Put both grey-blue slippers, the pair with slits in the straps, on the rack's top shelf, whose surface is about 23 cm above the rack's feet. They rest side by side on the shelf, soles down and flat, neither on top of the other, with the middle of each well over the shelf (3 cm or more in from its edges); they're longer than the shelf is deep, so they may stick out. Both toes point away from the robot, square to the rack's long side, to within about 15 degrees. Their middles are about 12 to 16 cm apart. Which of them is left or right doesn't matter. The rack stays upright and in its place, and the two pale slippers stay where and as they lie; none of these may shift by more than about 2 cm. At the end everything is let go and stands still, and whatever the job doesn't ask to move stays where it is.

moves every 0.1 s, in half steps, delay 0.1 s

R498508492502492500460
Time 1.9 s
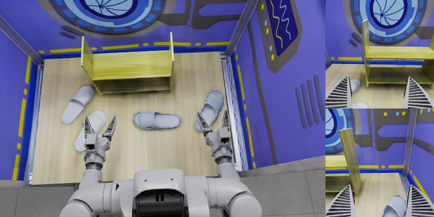C573 R556773334493539592600504506119e549719173 L430773328496539592600501504119e436716166

R499514484502482500460
R491532468504470500460
R482542457506462500465
R464566446506456500472
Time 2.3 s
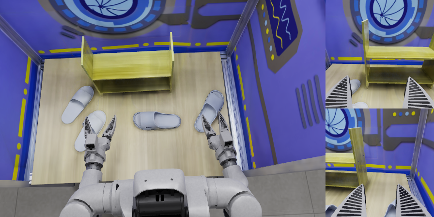C573 R554778329475536590597503525047e556721174 L430773328496539592600501504119e436716166

R449582442506450500493
R432590449506454500500
R424592456508458500500
R411594466506462500500
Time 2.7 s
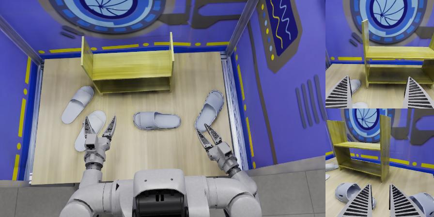C573 R541796317448533579584503554038e565728178 L430773328496539592600501504119e436716166

R411594476504466500500
R404590490502470498500
R404590500502472498500
R405584524500470496500
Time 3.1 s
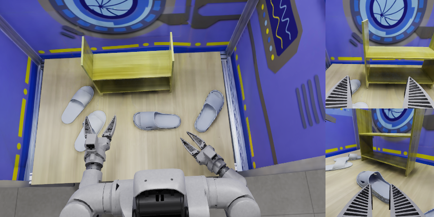C573 R522816312432533566570503571038e569741189 L430773328496539592600501504119e436716166

R408582546498470492500
R434558587495468486500
R459536616491466482500
R492504626495472482500
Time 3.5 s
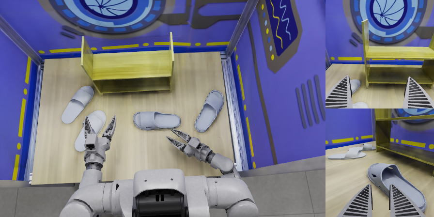C573 R507829324422541547553503585038e572755207 L430773328496539592600501504119e436716166

R511482617497478484500
R520478585499484488500
R517478565498490490500
R509488532498496496500
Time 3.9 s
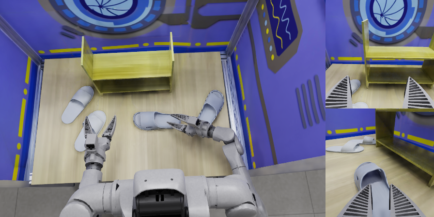C573 R510827341421550537543501591038e578762225 L430773328496539592600501504119e436716166

R501494514
hold
hold
hold
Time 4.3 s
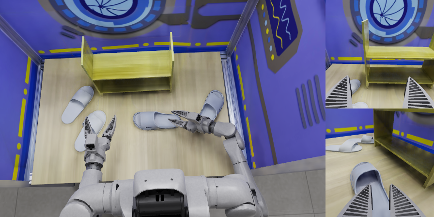C573 R510826343421550536542501591038e578763230 L430773328496539592600501504119e436716166

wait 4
R486508505
R469518513
R455530526502498498500
R444536533
R446530538
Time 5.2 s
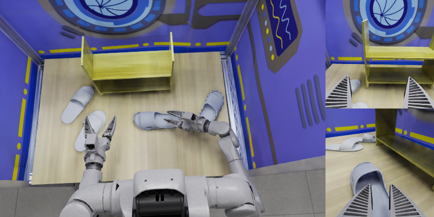C573 R501832345421551534540501591038e575765234 L430773328496539592600501504119e436716166

R450526536
R459522530
R463518524
R471514521
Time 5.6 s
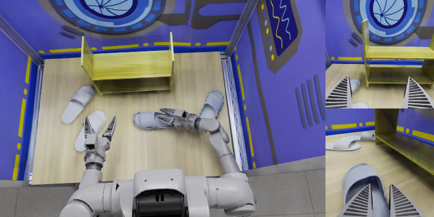C573 R492837350421550535541501591038e569767239 L430773328496539592600501504119e436716166

R475512517
R483508513
R488506509
R494502508
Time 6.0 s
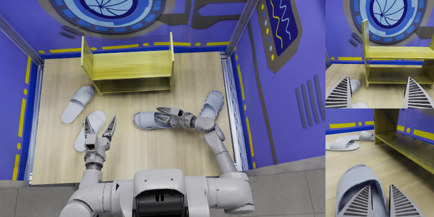C573 R489839352421550535541501591038e567767242 L430773328496539592600501504119e436716166

R498500504
hold
hold
hold
R500500502500500500461
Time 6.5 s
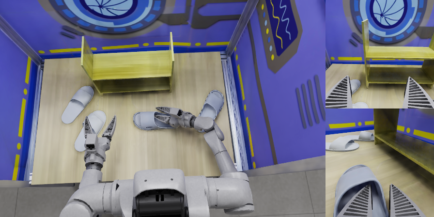C573 R488840352421550535541501591038e566767242 L430773328496539592600501504119e436716166

R500500502500500500461
R500500502500500500480
R500500500500500500494
hold
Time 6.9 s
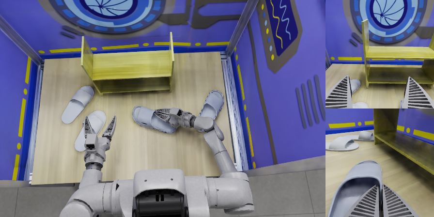C573 R488840352421550535541501591004e566767242 L430773328496539592600501504119e436716166

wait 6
R498492498
R496482496
R492470490
R493464484498502500497
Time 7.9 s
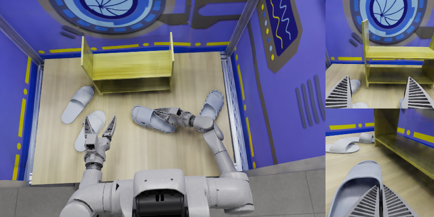C573 R487836352421549535540500591003e566767241 L430773328496539592600501504119e436716166

R487448479498504500497
R485436475500506498497
R479418473500512498497
R477408473498516500497
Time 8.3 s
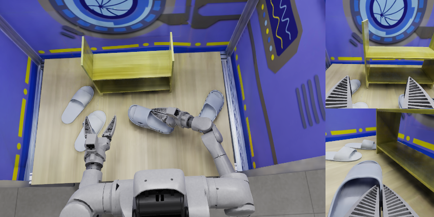C573 R483822349423550539544499590003e566766233 L430773328496539592600501504119e436716166

R473400475498520502497
R471396479498524502497
R468394489498528502497
R474394501498534502497
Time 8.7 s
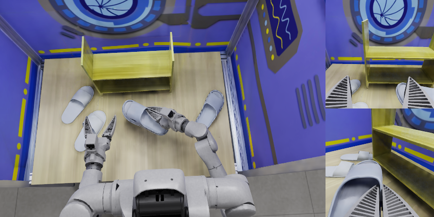C573 R478801346430550551558499581003e559764223 L430773328496539592600501504119e436716166

R479398523498540502497
R484400539498544502497
R493408568500546502497
R500414590500548502497
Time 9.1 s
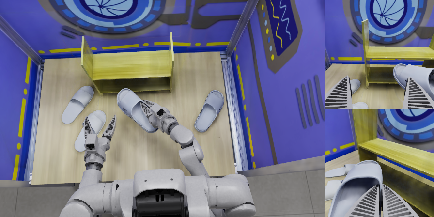C573 R474783354447550569579500561003e542762222 L430773328496539592600501504119e436716166

R509432609500546502497
R511446617500544504497
R516464623500540502497e385454565
R514474621500536502497
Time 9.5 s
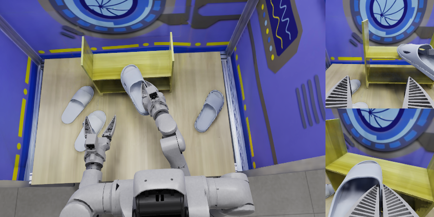C573 R477774373469551580593500537003e523758231 L430773328496539592600501504119e436716166

R521484609502530502497
R518488591502524502497
R521494575500520502497
R525494569502518500497
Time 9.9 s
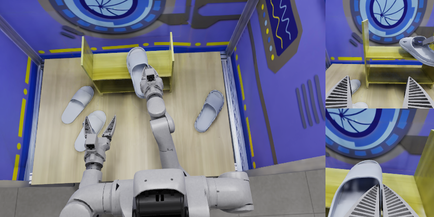C573 R483772395487551585599501515003e511752245 L430773328496539592600501504119e436716166

R522496553502514500497
R518498541502512500497
R515500529500508500497
R511500521500506500497
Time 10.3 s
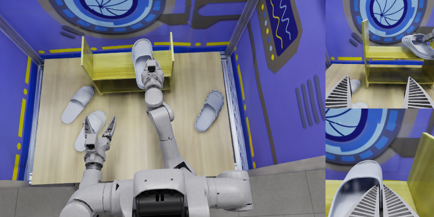C573 R487773402494550586600500507003e512752253 L430773328496539592600501504119e436716166

R506498510
Re510506506
Re510506504
hold
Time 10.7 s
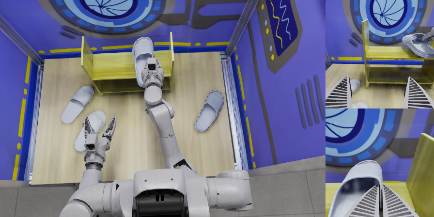C573 R487772404495550586600501505003e512752256 L430773328496539592600501504119e436716166

hold
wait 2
R500512500
R500524500
R500534498
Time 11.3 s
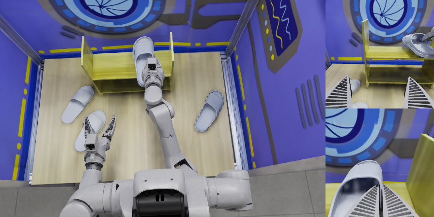C573 R487773405495550587600501505003e514754256 L430773328496539592600501504119e436716166

R500540496e530522499
R500536496e536524506
R508526502
R500512502
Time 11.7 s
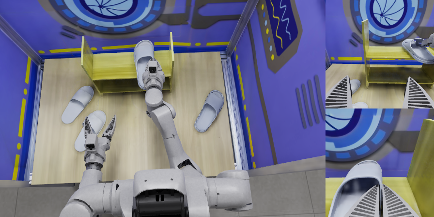C573 R488780404496550586600501505003e518756256 L430773328496539592600501504119e436716166

R496510500
R496506498e518510507
R496506498e518510507
hold
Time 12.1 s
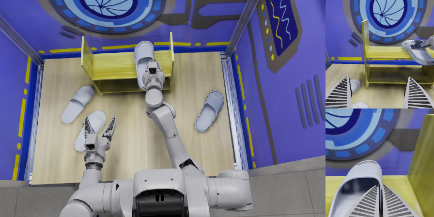C573 R488782404495551586600501505003e519757256 L430773328496539592600501504119e436716166

hold
hold
hold
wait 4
R498500500500500500537 L500500500500500500460
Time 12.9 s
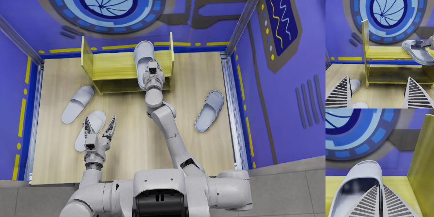C573 R488781404495550586600501505003e520758257 L430773328496539592600501504119e436716166

R498500500500500500537 L500500500500500500460
R501488480500500500527 L500500500500500500460
R502476460500500500506e517512483 L500500500500500500466
R505468430e518512463 L522504499494508500474
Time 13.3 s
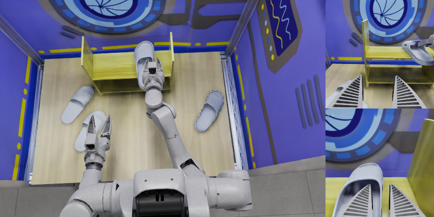C573 R487778401495549587600502505038e521759254 L430773328496539592600501504047e435716166

R512462414 L544508496490516500494
R527470401504498500500 L576516498486526501500
R545482396510494500500 L598524501484534501500
R572508407516492499500 L618534507486538501500
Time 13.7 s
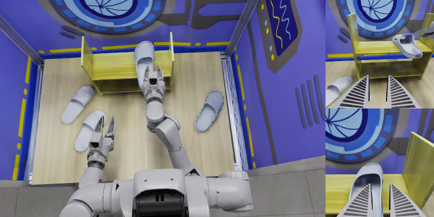C573 R489770386493547588600502507038e527761244 L440776327507546588600501491038e430718168

R586524422518490499500 L628540512488540503500
R599534431516492499500 L631546516492538504500e422584580
R599534433514492499500 L625550522496534502500
R603528427510492498500 L619556526498530502500
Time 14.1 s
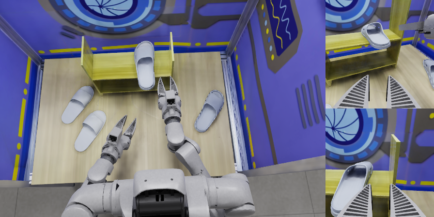C573 R508772372487533594599501513038e556762220 L469786329531553579593499463038e417734182

R606526421506494498500 L615556527500526502500
R606516417500498498500 L611558529504522502500
R602512415494500498500 L609560531506520502500
R602504417490506500500 L611558533506516500500
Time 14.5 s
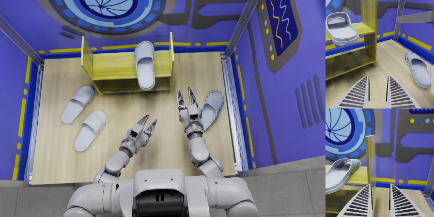C573 R528773360486530595599500514038e574751201 L490797332543553573586499450038e413746197

R602504417486508499500 L610556535506512498500
R589506428488510499500 L610554537508506498500
R579508438490510500500 L610556535508502498500
R562510455492508500500 L613556531506496496500
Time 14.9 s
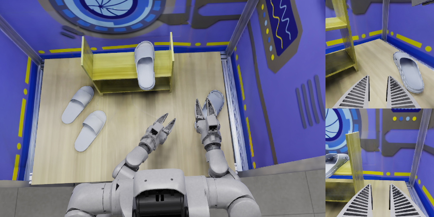C573 R550772346493536593600500508038e579734185 L517811337549550571582500443038e422758211

R550508466494508500500 L613556529506492496500
R527506481 L613552525506488496500
R510504492 L611550523504486496500
L593538516502484498500
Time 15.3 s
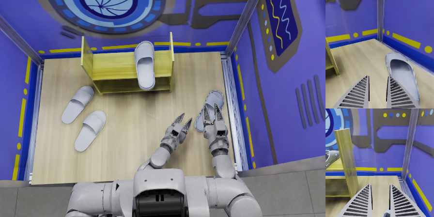C573 R555773342496538592600500504038e578727180 L539823341545547576586500449038e438764219

L577526514502484498500
L554516508502488498500
L540510506502492498500
L520502505
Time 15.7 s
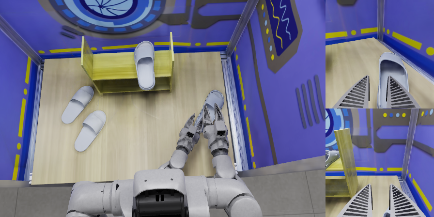C573 R556773342496538593600500504038e578727180 L550828342538546580590500457038e450766223

L510496502
L500496502
hold
hold
hold
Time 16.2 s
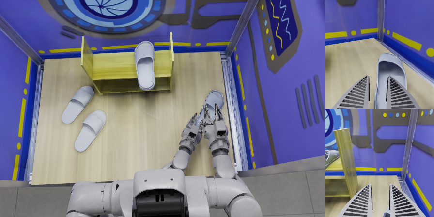C573 R556773342496538592600500504038e578727180 L551828343538546580590500457038e453766225

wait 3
L505510514
L511518529
L516524545500502500500
L519530555
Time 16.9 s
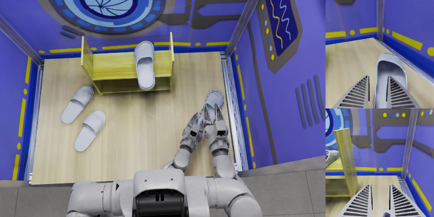C573 R556773342496538592600500504038e578727180 L553831347538546580590501457038e454766230

L523528557
L524524553e512502577
L520518547e509500572
L516514545
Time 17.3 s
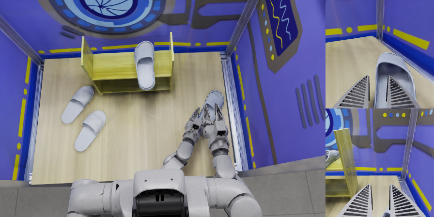C573 R556773342496538592600500504038e578727180 L557837356539546580590500456038e458766242

L512510537
L513508529
L507508522
L503506518e498496536
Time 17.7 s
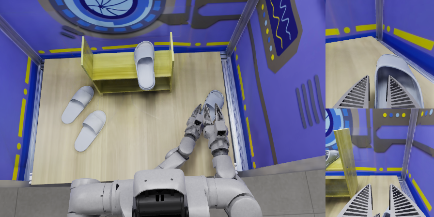C573 R556773342496538592600500504038e578727180 L560839361539546580590501455038e460765250

L501504514e492498534
L497502514
L498502510
hold
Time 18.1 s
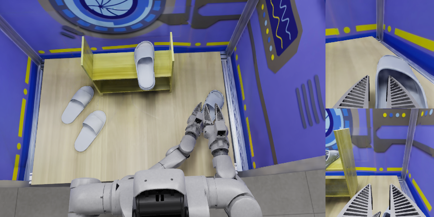C573 R556773342496538592600500504038e578727180 L560840363539546580590501456038e460765254

hold
hold
hold
L500500500500500500461
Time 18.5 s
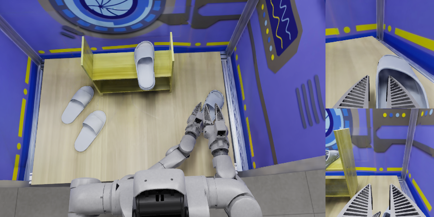C573 R556773342496538592600500504038e578727180 L560840363539546580590501456038e460765255

L500500500500502500462
L500500500500502500480
L500500498500500500495
hold
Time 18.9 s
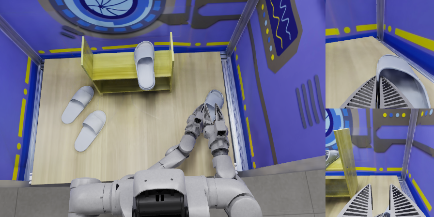C573 R556773342496538592600500504038e578727180 L560840363539546580590501456004e459765255

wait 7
L496496500
L492490500
L486482497
L484476493
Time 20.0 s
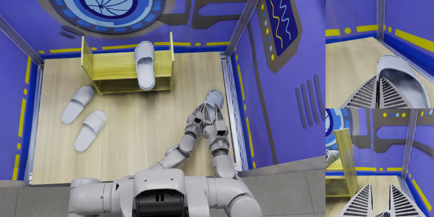C573 R556773342496538592600500504038e578727180 L559837363539546580590501456003e457766253

L476464491500504500498e457510480
L472456489e449512476
L459444488500506500498
L455436482498508500498
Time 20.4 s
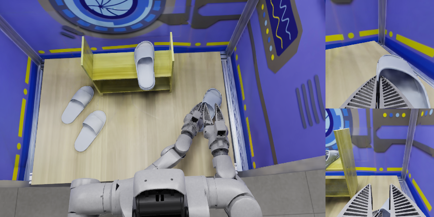C573 R556773342496538592600500504038e578727180 L554828361541545579589501454003e449767248

L445428481498508500498
L439424481500506500498
L431418481500506500498
L427416481498506500498
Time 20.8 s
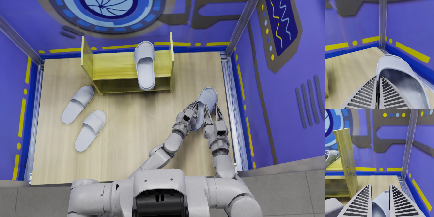C573 R556773342496538592600500504038e578727180 L544814358544545578587500450003e439768241

L419412482500506500498e442490461
L413408480e442488461
L407412480
L407414482
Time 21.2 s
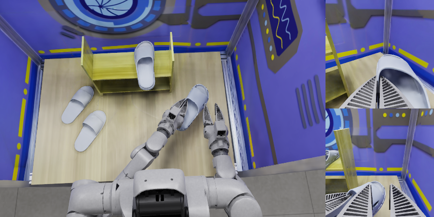C573 R556773342496538592600500504038e578727180 L525794355546545577586500448003e425765234

L401420485
L398422487
L394430489498498502498
L394434491498494500498
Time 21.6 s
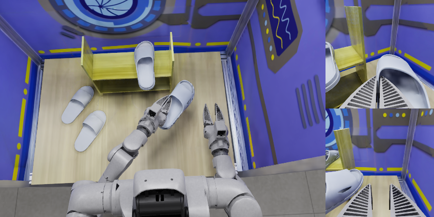C573 R556773342496538592600500504038e578727180 L506780354545545577586501449003e416762229

L390442497500490500498
L388448501500490500498
L388456507498488498498
L385460513500484498498
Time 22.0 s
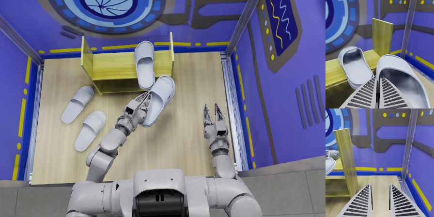C573 R556773342496538592600500504038e578727180 L479767355538546580590501457003e412759222

L383470523500482498498
L383480527500480498498
L382488539500476500498
L384496547498474498498e503508526
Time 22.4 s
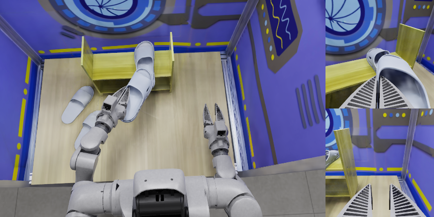C573 R556773342496538592600500504038e578727180 L454763361526546585596501471003e413759221

L389506563500472498498
L388514577502470500498
L410520594502472500498
L427524607502472500498
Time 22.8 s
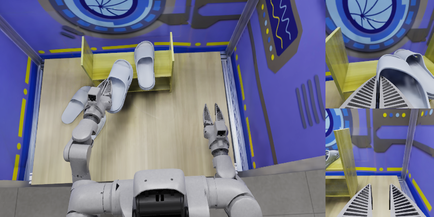C573 R556773342496538592600500504038e578727180 L433767374508547588600501490003e415762230

L459520608502478498498
L481516603502482498498
L498508586502488498498
L507502570502494500498
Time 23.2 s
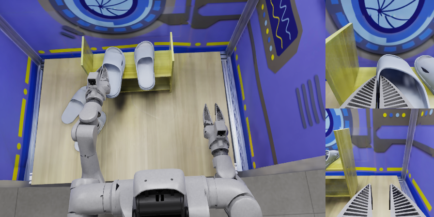C573 R556773342496538592600500504038e578727180 L428773393497547588600500503003e419764245

L510498551e498496540
L508496536
L503496520
L500494510
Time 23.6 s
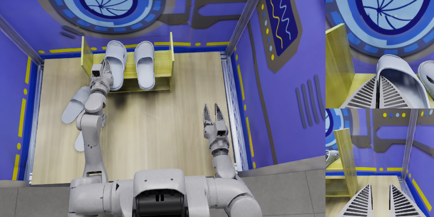C573 R556773342496538592600500504038e578727180 L430774400496547588600501504003e420764252

L498494504
L498494504
L500496504
L500496504
L500496502
hold
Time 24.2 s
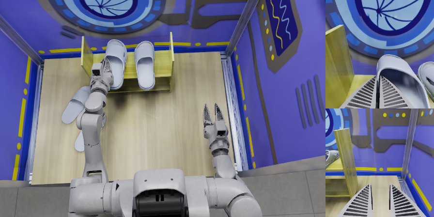C573 R556773342496538592600500504038e578727180 L430773401496546589600501504003e420764252

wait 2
L500508500502498498498
L500518500
L500532498
L498536498
L500534496
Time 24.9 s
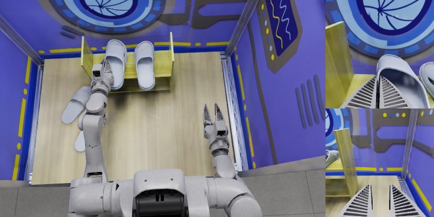C573 R556773342496538592600500504038e578727180 L429776401495545589600500505003e421765250

L502530496
L504522498
L502516498
L502508498
